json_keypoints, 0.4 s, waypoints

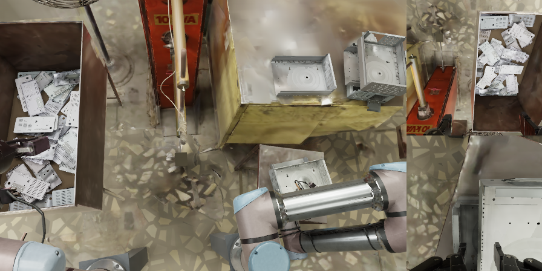R 144 -591 -147, 2 -27 -96, 100 5 0, 39. L 373 308 538, 48 0 -88, 1 100 1, 88. Camera 145 -9 1165, 29 -13 -95, -16 -98 9
{"right": {"points": [142.1, -558.4, -31.8, 114.4, -592.5, -147.3, 173.5, -589.8, -147.2]}, "left": {"points": [314.9, 307.9, 643.7, 373.0, 362.0, 538.8, 372.0, 254.4, 538.0]}}

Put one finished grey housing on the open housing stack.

{"right": {"points": [142.0, -558.9, -31.7, 133.6, -592.2, -147.1, 154.0, -591.2, -147.1]}}
